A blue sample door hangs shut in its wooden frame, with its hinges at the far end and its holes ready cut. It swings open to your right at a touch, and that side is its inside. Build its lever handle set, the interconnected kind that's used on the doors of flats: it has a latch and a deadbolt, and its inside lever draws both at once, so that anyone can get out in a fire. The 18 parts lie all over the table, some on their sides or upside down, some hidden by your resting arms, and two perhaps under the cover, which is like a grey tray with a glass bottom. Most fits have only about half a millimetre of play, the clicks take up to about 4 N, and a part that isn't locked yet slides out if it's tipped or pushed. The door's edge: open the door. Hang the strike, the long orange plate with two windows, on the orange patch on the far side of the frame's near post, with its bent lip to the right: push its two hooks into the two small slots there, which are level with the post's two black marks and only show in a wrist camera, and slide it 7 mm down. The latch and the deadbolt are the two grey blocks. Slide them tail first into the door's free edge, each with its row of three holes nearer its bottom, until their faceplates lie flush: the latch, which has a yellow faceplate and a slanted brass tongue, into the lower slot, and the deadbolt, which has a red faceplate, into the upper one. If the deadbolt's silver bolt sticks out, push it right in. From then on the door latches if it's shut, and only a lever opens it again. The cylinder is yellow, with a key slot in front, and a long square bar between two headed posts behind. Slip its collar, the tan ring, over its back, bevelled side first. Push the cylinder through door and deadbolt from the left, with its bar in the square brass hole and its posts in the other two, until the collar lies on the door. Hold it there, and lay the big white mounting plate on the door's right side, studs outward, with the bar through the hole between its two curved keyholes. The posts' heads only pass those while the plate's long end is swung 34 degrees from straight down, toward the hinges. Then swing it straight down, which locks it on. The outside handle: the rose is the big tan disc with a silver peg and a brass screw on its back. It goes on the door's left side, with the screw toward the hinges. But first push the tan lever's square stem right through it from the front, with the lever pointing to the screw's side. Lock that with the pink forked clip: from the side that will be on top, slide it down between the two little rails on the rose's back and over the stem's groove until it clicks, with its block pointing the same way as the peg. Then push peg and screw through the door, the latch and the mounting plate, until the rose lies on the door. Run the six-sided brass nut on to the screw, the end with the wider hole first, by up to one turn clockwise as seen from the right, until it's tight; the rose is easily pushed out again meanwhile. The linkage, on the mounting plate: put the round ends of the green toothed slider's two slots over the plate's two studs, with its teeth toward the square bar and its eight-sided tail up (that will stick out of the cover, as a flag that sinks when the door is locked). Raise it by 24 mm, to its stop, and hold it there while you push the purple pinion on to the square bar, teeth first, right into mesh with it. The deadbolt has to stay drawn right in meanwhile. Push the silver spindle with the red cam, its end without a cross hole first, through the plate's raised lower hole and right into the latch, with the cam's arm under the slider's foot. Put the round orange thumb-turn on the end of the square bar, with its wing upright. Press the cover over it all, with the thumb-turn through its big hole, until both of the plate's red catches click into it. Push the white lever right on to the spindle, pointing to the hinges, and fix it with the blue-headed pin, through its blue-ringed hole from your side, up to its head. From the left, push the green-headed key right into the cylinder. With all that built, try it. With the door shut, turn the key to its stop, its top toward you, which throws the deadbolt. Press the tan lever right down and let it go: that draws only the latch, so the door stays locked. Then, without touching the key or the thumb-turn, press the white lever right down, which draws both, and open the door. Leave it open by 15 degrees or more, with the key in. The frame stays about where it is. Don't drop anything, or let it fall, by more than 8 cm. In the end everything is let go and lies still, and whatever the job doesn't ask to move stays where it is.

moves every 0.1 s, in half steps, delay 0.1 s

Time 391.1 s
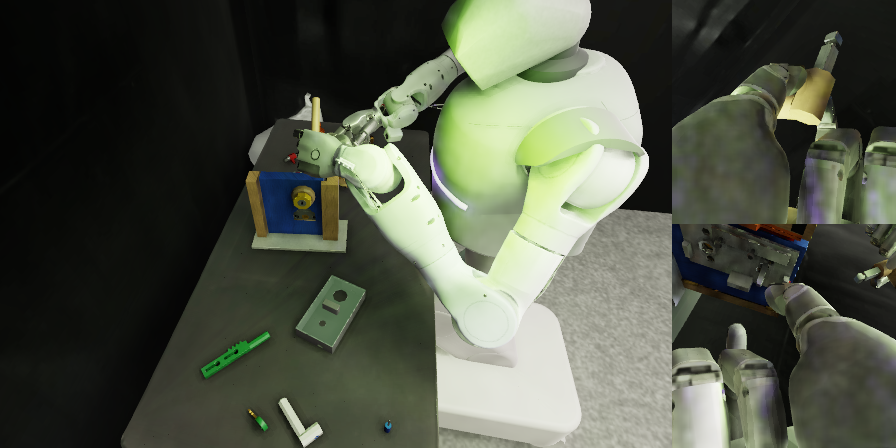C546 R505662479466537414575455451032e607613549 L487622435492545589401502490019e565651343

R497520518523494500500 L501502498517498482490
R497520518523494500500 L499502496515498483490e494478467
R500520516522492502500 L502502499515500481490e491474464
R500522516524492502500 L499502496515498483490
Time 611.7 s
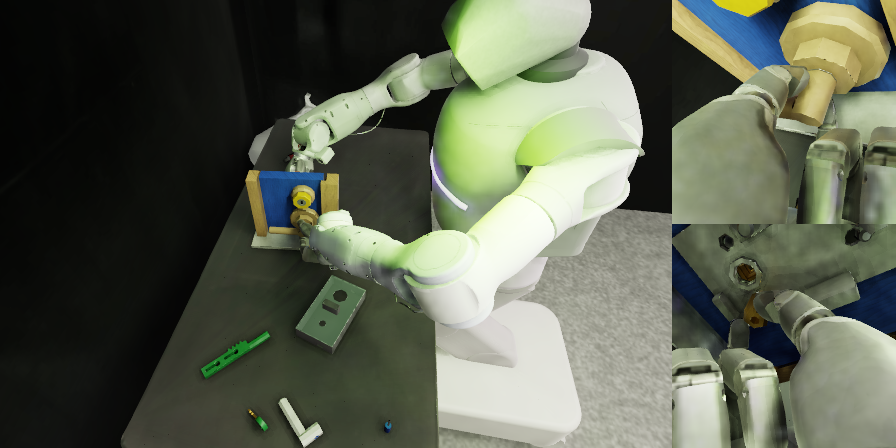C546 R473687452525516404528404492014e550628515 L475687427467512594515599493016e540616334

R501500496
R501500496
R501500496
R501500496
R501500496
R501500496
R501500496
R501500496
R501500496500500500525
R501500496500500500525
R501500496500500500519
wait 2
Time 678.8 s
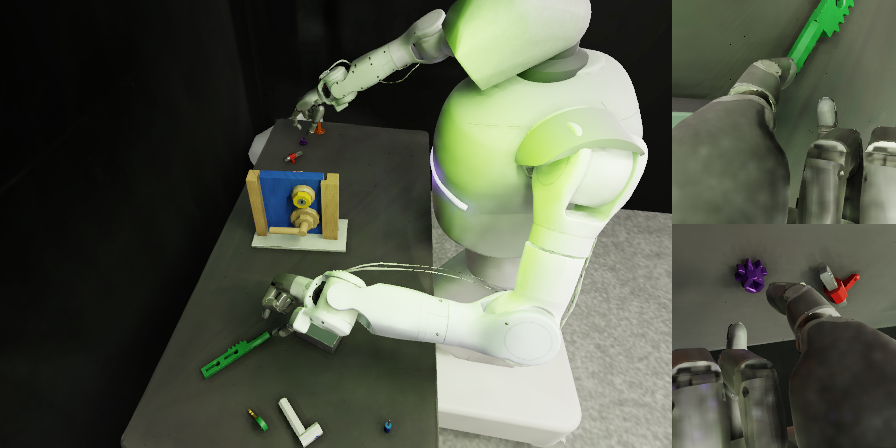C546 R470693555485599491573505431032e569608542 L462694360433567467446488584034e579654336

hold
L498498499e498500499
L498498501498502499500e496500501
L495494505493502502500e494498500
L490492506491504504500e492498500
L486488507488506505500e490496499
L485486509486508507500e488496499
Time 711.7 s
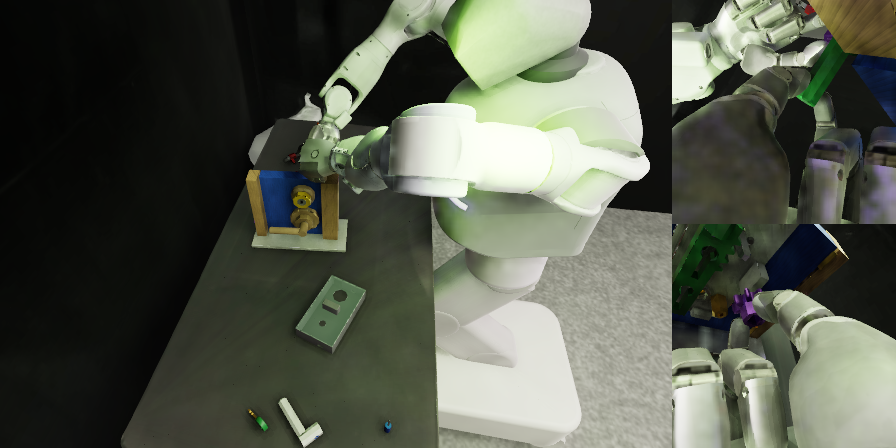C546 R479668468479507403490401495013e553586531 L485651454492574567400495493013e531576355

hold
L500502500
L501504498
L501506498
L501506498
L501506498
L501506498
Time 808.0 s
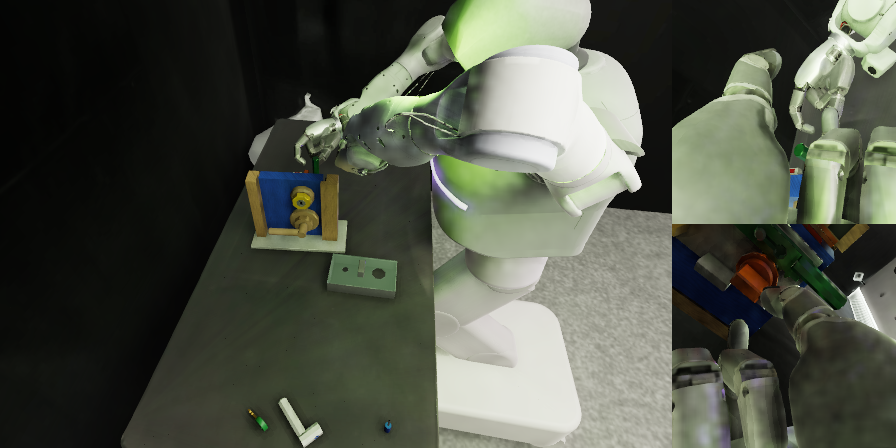C546 R481662465482540410597493478024e572612542 L504626446500504600500600496057e547554343

L492480481494522515500
L494484484494518513500e508502486
L492486483494518515500e506504487
L491486479493522517500
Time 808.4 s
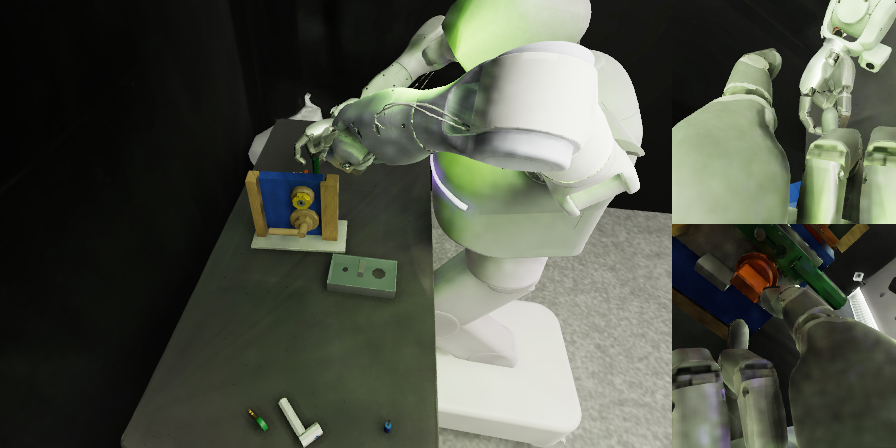C546 R481662465482540410597493478024e572612542 L502622442515509598488599493057e549553342

L494488484495516511500
L491490485495518511500
L491488481492524516500
L493492486494516513500
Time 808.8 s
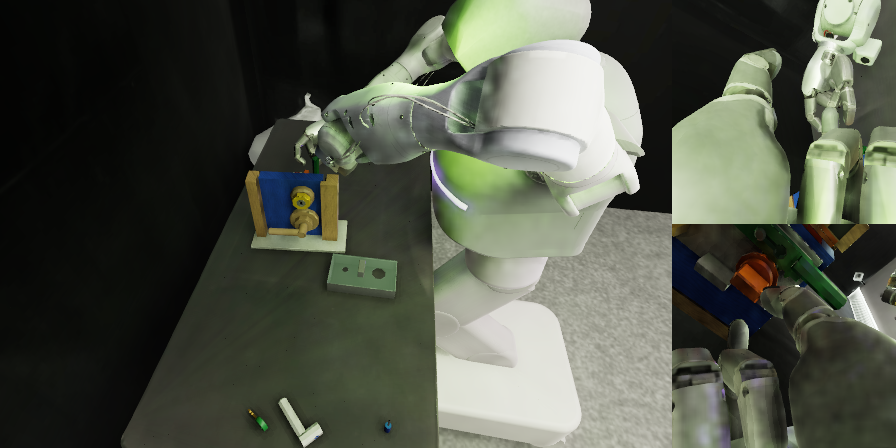C546 R481662465482540410597493478024e572612542 L500619438528516595477597491057e550552341

L493494486495516511500
L490494483493520513500
L491496485493518513500
L493498486495516511500
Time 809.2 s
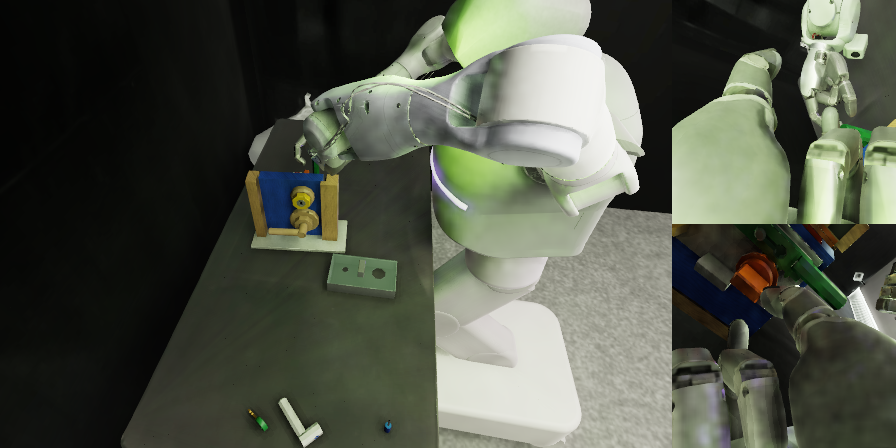C546 R481662465482540410597493478024e572612542 L499618435539523589466594490057e550551342

L493498486495516511500
L493498486493516511500e503486521
L495498488494512507500e502482523
L494498490496512507500
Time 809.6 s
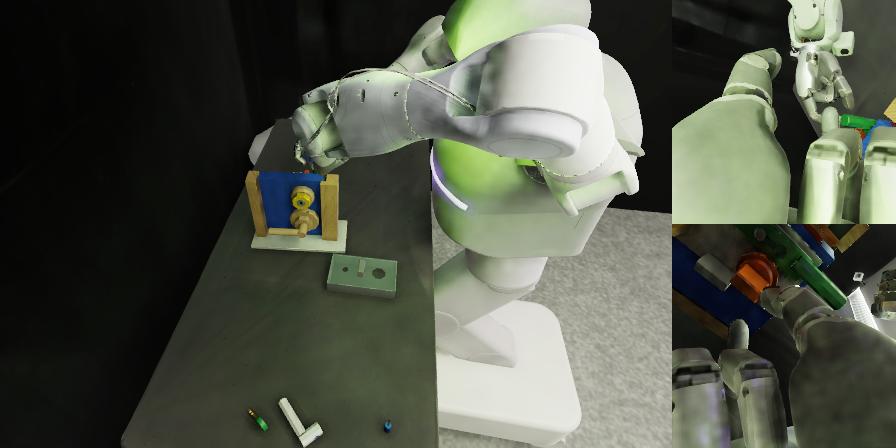C546 R481662465482540410597493478024e572612542 L497617432547530583458590491057e550550344

L494500490496512507500
L496502493496510507500
L496500493496508507500
L496500493498508506500e502490517
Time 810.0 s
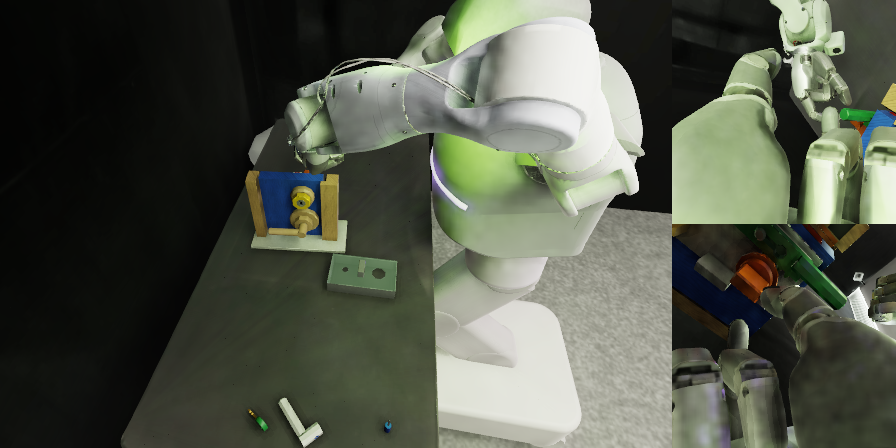C546 R481662465482540410597493478024e572612542 L496617430551535578453588491057e550549346

L497500495498508506500e501488519
L499500498497506503500
L497500495497506503500
L498502493497506503500
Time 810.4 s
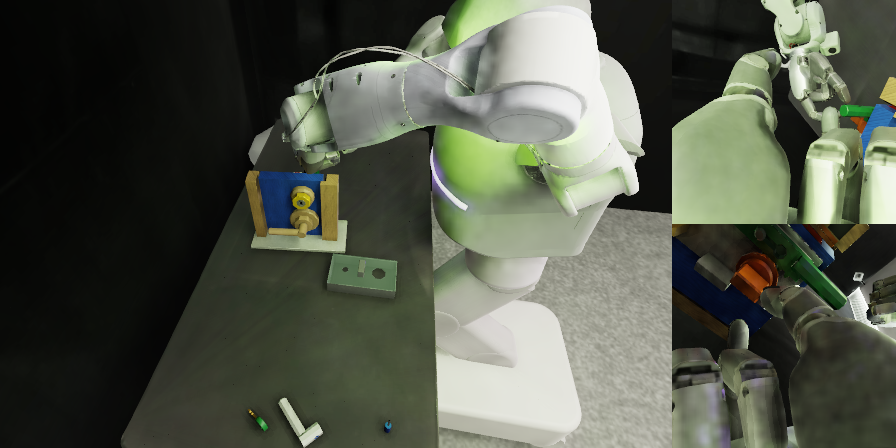C546 R481662465482540410597493478024e572612542 L496617429554538575449586492057e550547349

L498502493499506504500
L495500495498508506500
L495500495497508505500e500494515
L497502495497506503500e500492515
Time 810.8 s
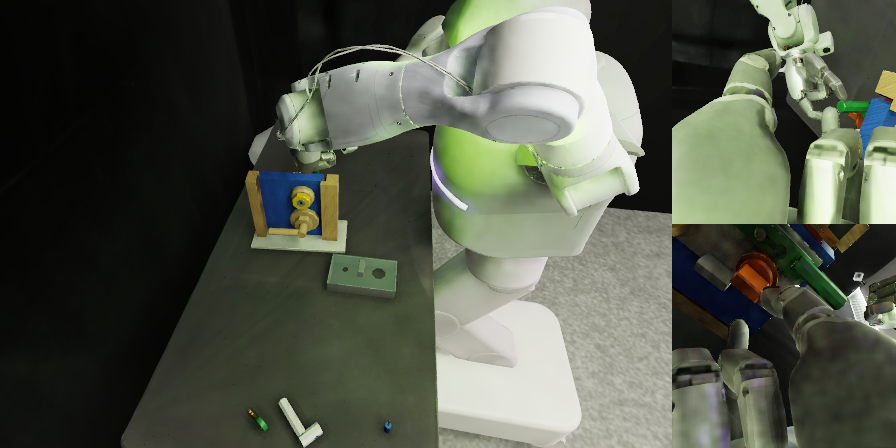C546 R481662465482540410597493478024e572612542 L495617428556542571446584494057e550548349

L497500495497506505500
L498500493497508505500
L497500495499506504500
hold
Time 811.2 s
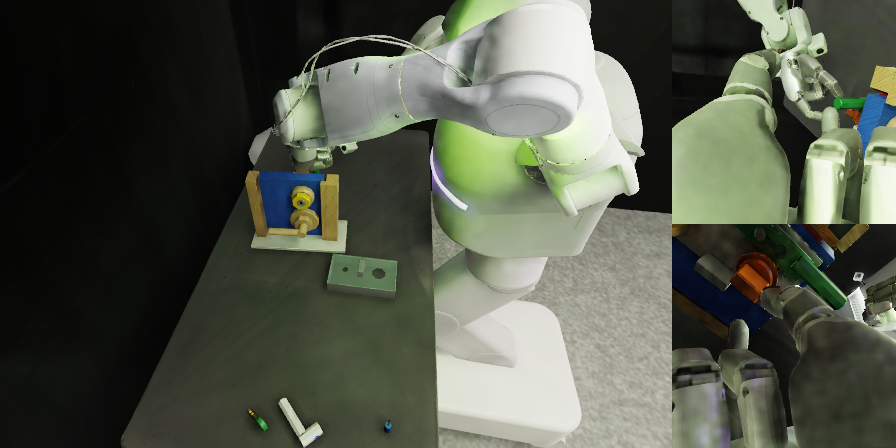C546 R481662465482540410597493478024e572612542 L494617427558545568443582494057e550547351

hold
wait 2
L494502490496512507500
L489504480490522514500
L491504487493516511500
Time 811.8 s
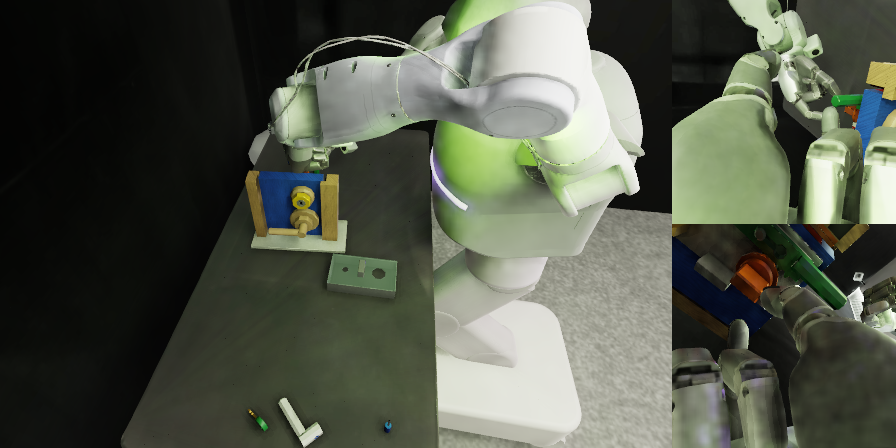C546 R481662465482540410597493478024e572612542 L493618425560549563439579496058e549547351

L491504487493516511500
L489506480490524514500
L491504485493518511500
L491506485493516511500e490514489
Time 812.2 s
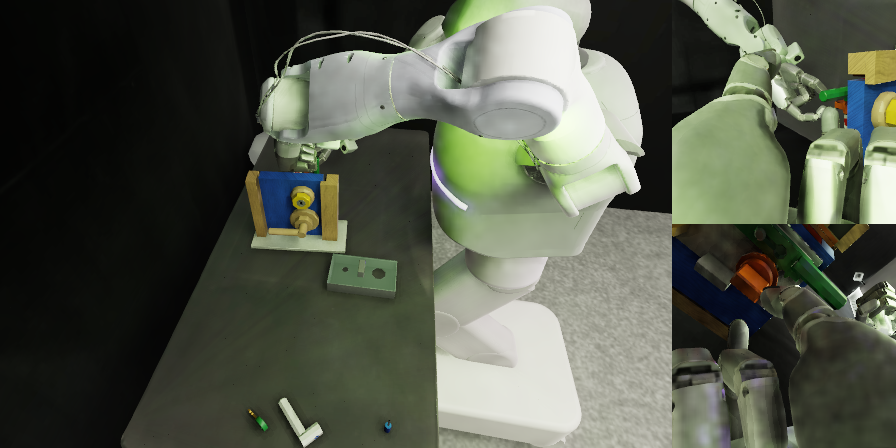C546 R481662465482540410597493478024e572612542 L491618422564558551433574501058e548549352

L487508480490522516500e489516489
L490506485493516511500
L491506487495516511500
L489510480492522514500
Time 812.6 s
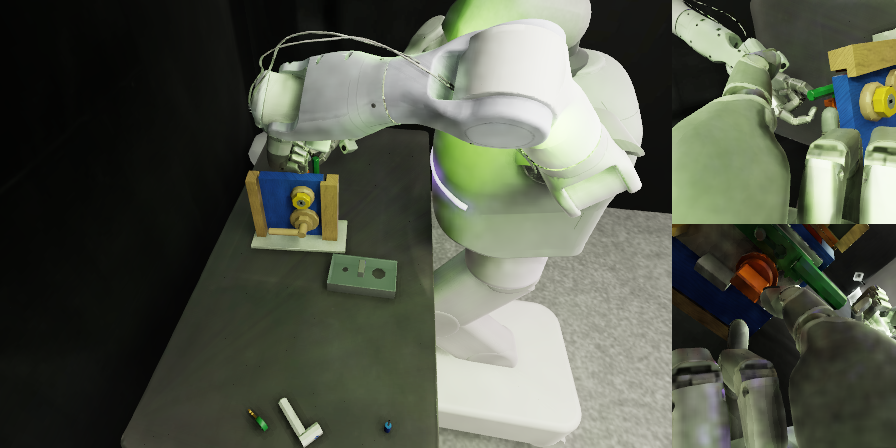C546 R481662465482540410597493478024e572612542 L489620418564567538426567506058e546551351

L491508485493516511500
L489508487493516511500
L486510482490522514500
L490508485491518510500
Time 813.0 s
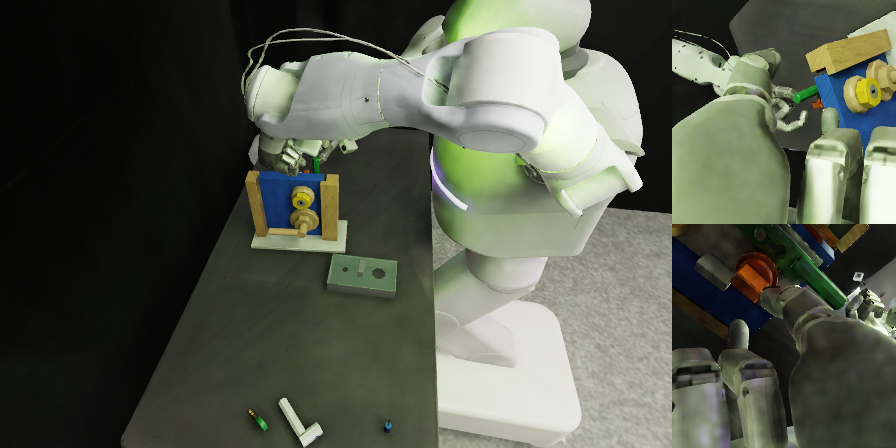C546 R481662465482540410597493478024e572612542 L486622414562575525421560513058e544553351

L491508485493518511500
L488512482490522514500
L490510485493516513500e500494515
L490510485493516511500e502490517
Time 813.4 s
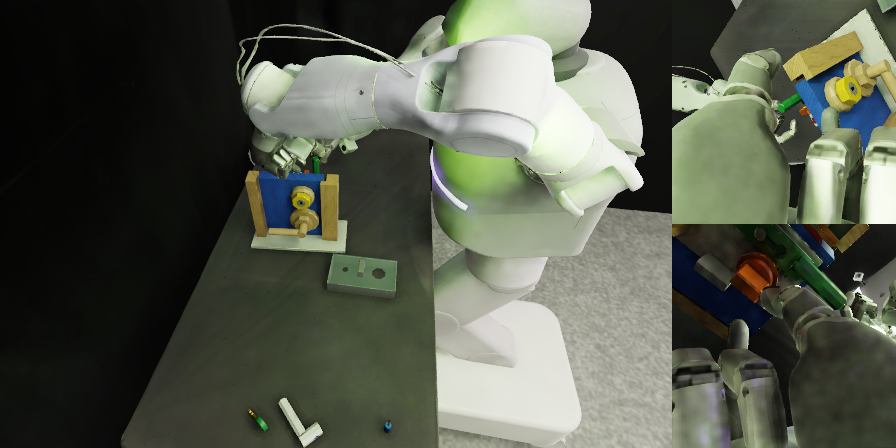C546 R481662465482540410597493478024e572612542 L484624411558581512419555521058e543554351

L486512482490522514500
L490510485493518513500
L491510485493518513500
L488512482490520514500
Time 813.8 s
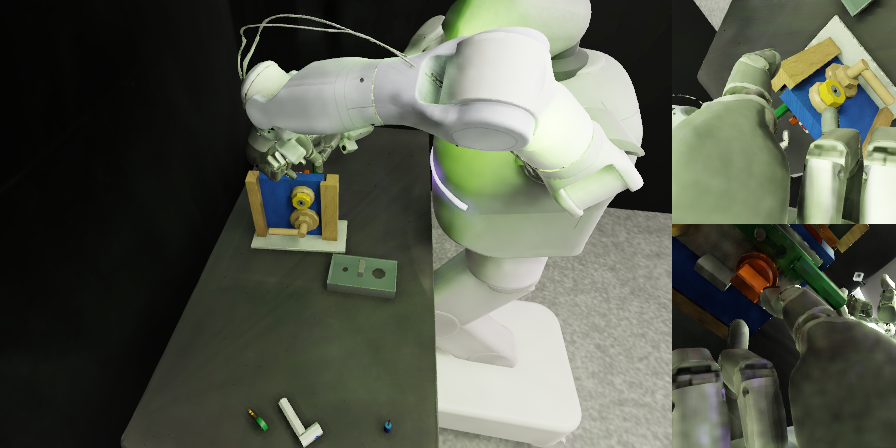C546 R481662465482540410597493478024e572612542 L482626408551586500417549528058e543553353

L489508487493516511500e502492515
L489510487493518511500e503492513
L486510482490522516500
L490510485493518513500
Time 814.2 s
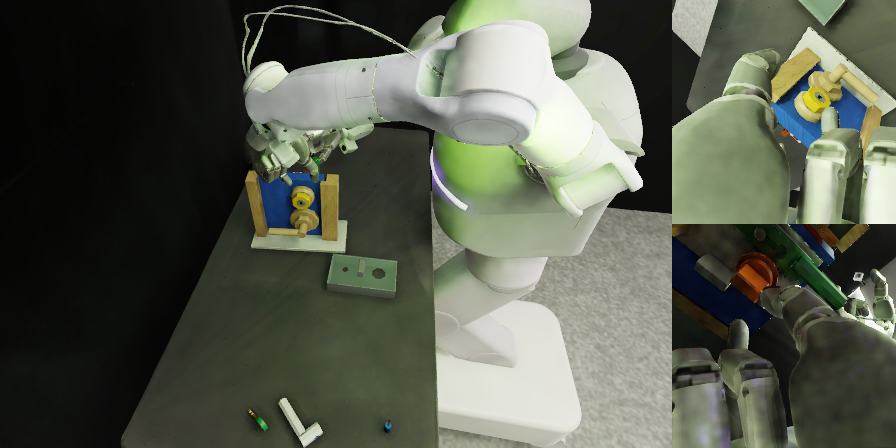C546 R481662465482540410597493478024e572612542 L480628404542590488418543537058e543552355

L490510485493518511500
L488512482490522514500
L490510485491518512500
L490508485493518513500e500506485
